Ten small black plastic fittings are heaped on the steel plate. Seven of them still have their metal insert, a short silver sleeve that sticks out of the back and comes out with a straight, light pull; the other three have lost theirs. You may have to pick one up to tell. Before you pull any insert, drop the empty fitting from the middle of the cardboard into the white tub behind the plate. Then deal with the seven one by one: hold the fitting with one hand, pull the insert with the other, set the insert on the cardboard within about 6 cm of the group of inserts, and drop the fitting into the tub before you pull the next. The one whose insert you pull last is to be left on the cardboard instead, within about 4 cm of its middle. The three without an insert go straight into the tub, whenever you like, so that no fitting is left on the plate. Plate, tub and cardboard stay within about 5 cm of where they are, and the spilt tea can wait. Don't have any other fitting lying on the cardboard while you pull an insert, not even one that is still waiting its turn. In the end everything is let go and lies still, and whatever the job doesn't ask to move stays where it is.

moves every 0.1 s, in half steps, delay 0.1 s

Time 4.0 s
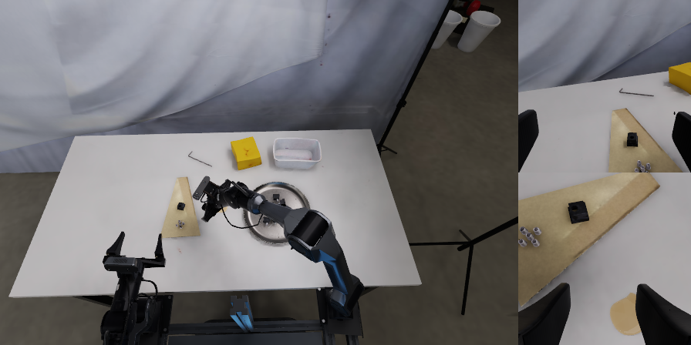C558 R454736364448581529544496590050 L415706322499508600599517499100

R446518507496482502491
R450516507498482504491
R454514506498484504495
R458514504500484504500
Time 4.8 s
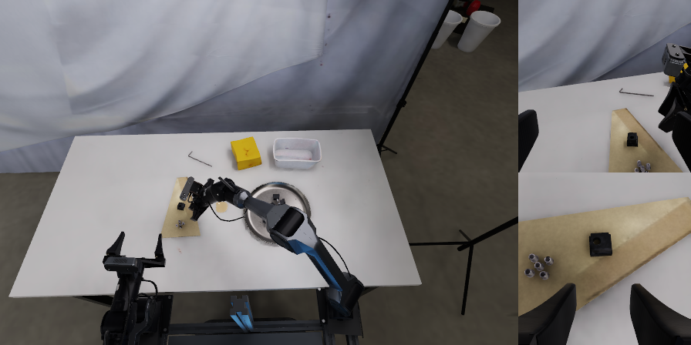C558 R439743366442579518528499596041 L415706322499508600599517499100

R480502501500492504500
R484502503500494504500
R484500503500494504500
R484500503500494504500
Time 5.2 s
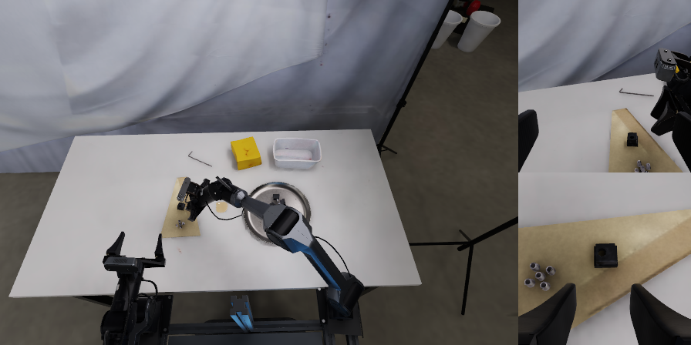C558 R435745366440578515524500597041 L415706322499508600599517499100

R486502503500492504500
R486502505500492504500
R488500505500494504500
R494498506
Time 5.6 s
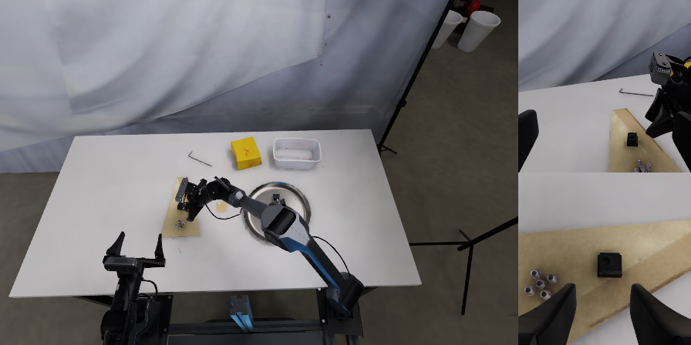C558 R433746366438577513520500598041 L415706322499508600599517499100

R498496506
R500494506
R502494506
R502494506
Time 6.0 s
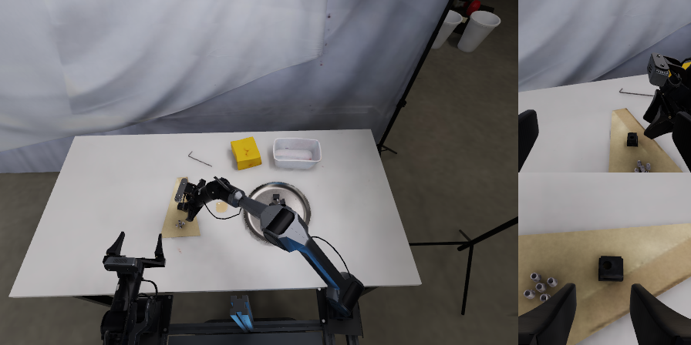C558 R432746366437577512519500598041 L415706322499508600599517499100

R502494506
R502494504
R502496504
hold
hold
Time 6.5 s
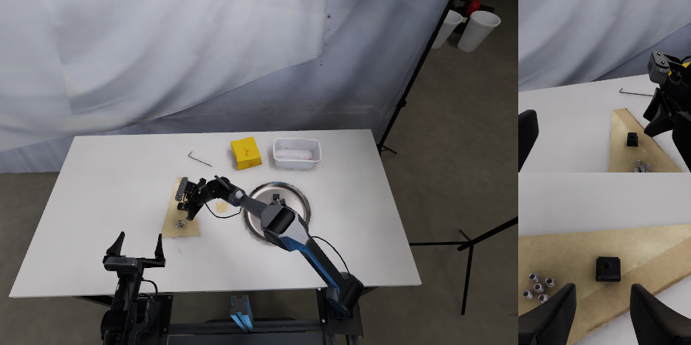C558 R432745367437576512519500598041 L415706322499508600599517499100

hold
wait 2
R496508500500508498500
R492514502498516496500
R488518503498524494500
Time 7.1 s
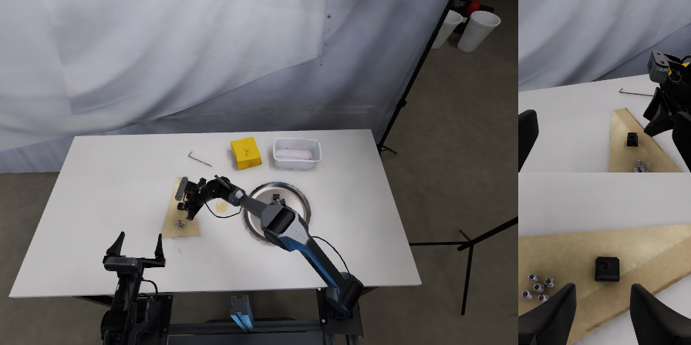C558 R432746367437577513521501598041 L415706322499508600599517499100

R484518503500528496500
R470528504502518498500
R459538510502510500500
R457544512
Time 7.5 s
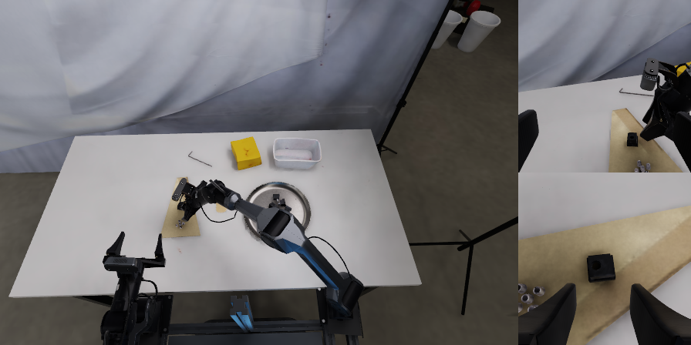C558 R430750369442579519532501595041 L415706322499508600599517499100

R462548508
R472538504
R478528501
R486514497
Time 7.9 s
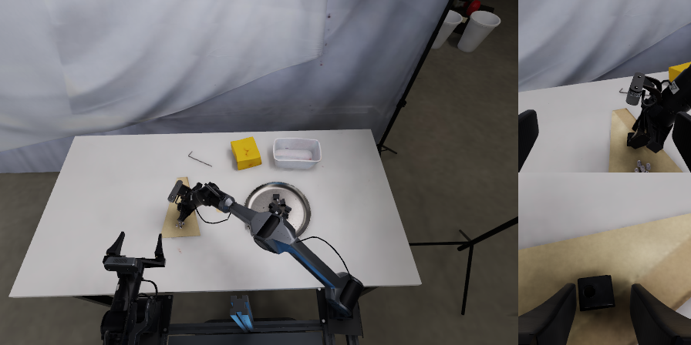C558 R425757371442579520534501594041 L415706322499508600599517499100

R490504493
R492500494
R494498494
R494498494
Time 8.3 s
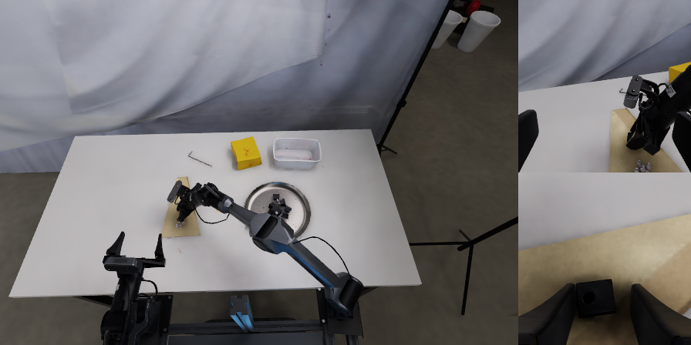C558 R424758372442579520534501594041 L415706322499508600599517499100

R496500492
R496500494
R498500496
R498500500502500500460
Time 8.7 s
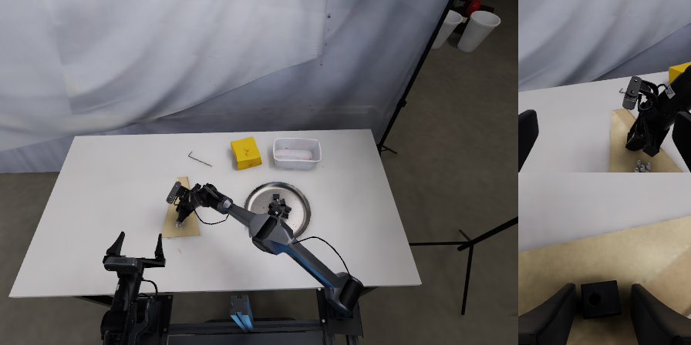C558 R423759371442579520533500594041 L415706322499508600599517499100

R500500502502500500460
R500500502500500502474
R500498502500500502474
R502480500500500500474
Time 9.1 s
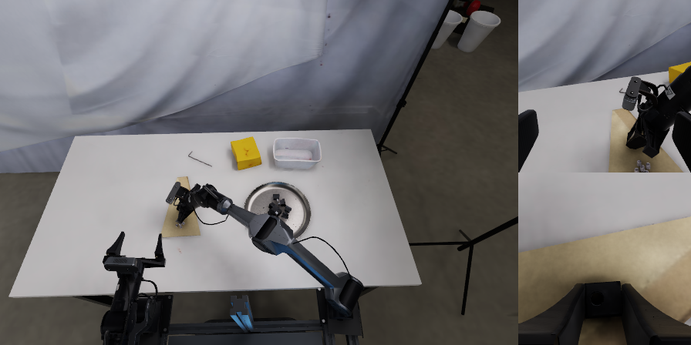C558 R423759371442579520533500594027 L415706322499508600599517499100

R502460498
R510430495
R518406493
R524392491
